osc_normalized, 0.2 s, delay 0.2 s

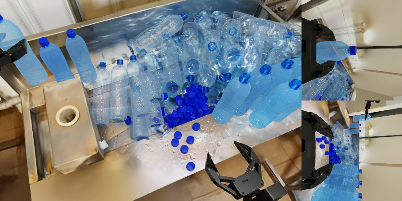R 460 -113 155, 71 69 -11, 70 -72 0, 95. L 481 584 334, 98 5 -20, 5 -100 0, 72. Camera 172 2 797, 47 19 -86, 38 -93 0

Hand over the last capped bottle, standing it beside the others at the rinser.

[0.000, 0.000, 0.000, 0.000, 0.000, 0.000, -0.99, 0.023, 0.054, -0.051, 0.005, 0.000, 0.005, 0.34]
